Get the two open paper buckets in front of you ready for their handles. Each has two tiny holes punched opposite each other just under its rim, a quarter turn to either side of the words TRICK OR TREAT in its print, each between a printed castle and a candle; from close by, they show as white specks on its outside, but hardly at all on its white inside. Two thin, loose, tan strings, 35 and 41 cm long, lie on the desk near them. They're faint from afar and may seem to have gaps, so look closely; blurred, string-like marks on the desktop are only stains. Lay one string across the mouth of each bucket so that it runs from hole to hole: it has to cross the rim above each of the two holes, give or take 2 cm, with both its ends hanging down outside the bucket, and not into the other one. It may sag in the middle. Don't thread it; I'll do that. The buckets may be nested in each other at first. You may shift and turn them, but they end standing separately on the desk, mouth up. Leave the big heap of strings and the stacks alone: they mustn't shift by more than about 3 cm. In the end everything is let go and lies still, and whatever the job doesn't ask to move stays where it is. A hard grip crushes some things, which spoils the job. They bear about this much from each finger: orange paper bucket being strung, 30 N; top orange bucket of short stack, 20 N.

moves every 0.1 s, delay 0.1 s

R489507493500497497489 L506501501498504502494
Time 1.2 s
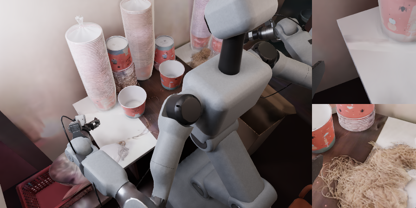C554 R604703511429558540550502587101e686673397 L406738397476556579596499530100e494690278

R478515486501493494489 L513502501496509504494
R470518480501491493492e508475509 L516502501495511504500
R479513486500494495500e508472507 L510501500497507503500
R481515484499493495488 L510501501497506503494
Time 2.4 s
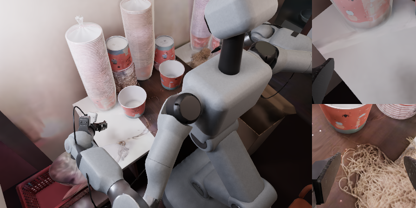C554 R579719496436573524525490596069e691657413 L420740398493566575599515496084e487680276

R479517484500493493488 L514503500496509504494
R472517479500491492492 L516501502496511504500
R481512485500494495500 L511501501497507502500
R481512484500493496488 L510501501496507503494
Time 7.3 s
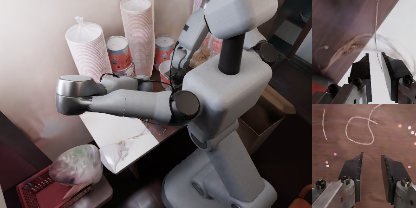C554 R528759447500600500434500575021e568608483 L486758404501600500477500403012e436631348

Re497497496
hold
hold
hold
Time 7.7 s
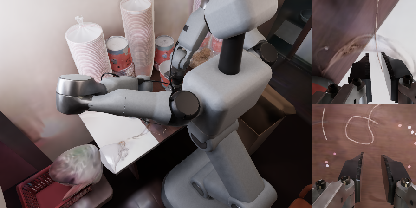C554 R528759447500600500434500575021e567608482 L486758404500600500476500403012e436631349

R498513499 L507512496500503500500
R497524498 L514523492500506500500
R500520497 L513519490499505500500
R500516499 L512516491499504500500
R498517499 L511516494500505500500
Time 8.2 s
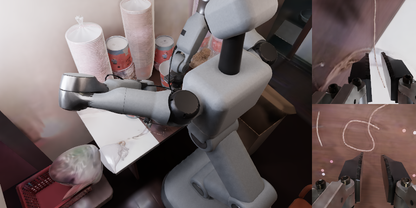C554 R528765446500600500434500575021e564612483 L489764402500600500472500404012e435634354

R500517499 L511516492499504499500
R500514499 L509514494500503500500
R499508500 L504508497
R500506499 L503507497
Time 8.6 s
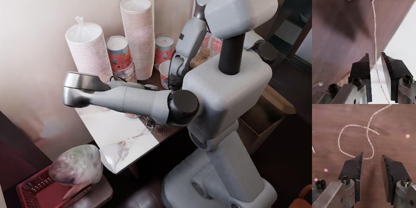C554 R527771446500600500434500575021e561618484 L493770400500600500466500406012e435638360

R499506500e501509504 L501508499
R500507500e501510505 L501508499
R499506499 L500507499
R499503499 L500504499
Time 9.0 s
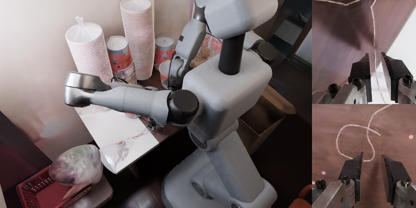C554 R527773446500600500434500575021e561621485 L494773400500600500466500406012e435640361

R499503499 L500504499
R498504499 L500505500
R499505499 L500505500
R499504500 L499504500
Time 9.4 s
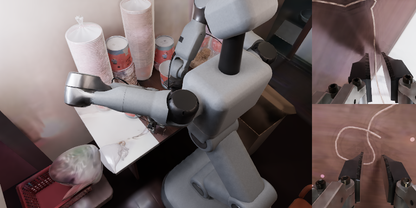C554 R527775446500600500434500575021e560622485 L494774400500600500466500406012e435641362

R500503500 L499503500
R500503500 L499503500
R500502500
hold
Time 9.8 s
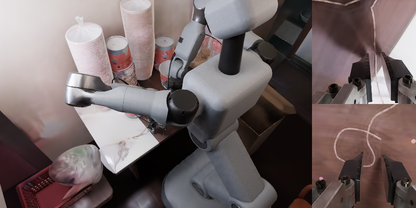C554 R527775446500600500434500575021e560623486 L494775400500600500466500406012e435641362

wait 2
R500502500 L500502500
R500503500 L500504500
R500502500 L500504500
R500502500 L499503499
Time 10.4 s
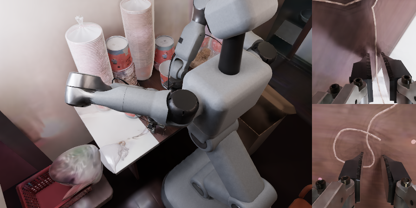C554 R527776446500600500434500575021e560623485 L494775400500600500466500406011e435641363

R500502500 L499502499
R500502500 L499502498
L499502498
L499502498
L499502498
L499502499
L499502499
L499502498
L499502498
L499502498
L499502498
R500503500 L499502498
R500503500 L499502499
R500503500500500500495 L499502499500501500495
R500503500500500500495 L499502498500501500495
R500502500500500500495 L499501497499500500495
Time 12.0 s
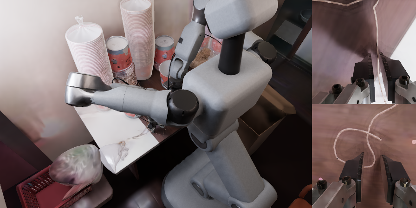C554 R527776446500600500434500575019e560623485 L494775400500600501465501406006e435641363

R500501501500500500495 L499501497
R499501501500500500495
R499501501500500500495
R500501501500500500495
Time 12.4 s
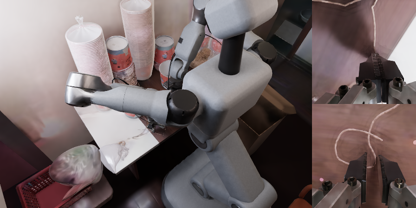C554 R527776446500600499434501575013e559623485 L494775400500600500465500406000e435641363

R500501501500500500495
R500500501500500500495
R500500501500500500495
hold
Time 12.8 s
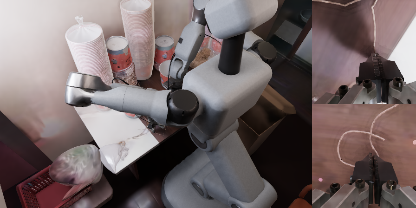C554 R527776446500600500434500575002e559623485 L494775400500600500465500406000e435641363

hold
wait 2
R500494500 L499495499
R500488500 L499489499
R499474500 L501474501
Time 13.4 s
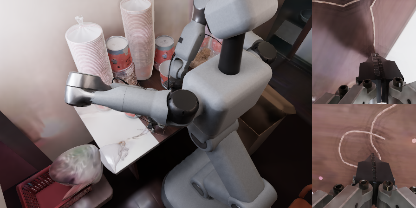C554 R527775446500600500434501575000e560622485 L494775399500600499465499406000e435640362

R499464498 L502464502
R498460499 L502459505
R499460499 L501459504
R498476499 L501475504
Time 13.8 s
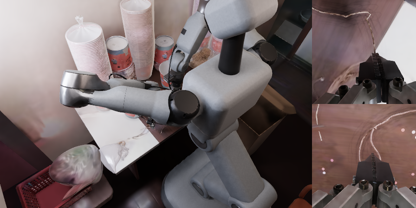C554 R528762446501600499434501575000e565612484 L494761399500600498466498406000e435633356

R498491499 L501491504
R501499498 L501498501
R501499498 L501498501
L501498501
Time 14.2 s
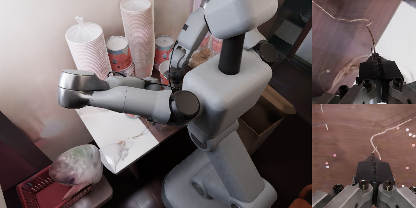C554 R527758446500600500434500575000e568608483 L494757399500600499465499406000e436630353

hold
hold
hold
hold
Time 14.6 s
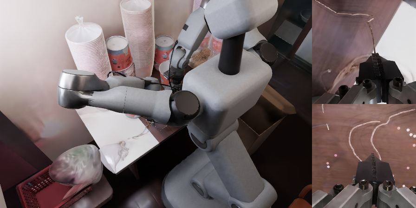C554 R527758446500600499434500575000e568608483 L494757400500600500465500406000e436630353

hold
hold
hold
hold
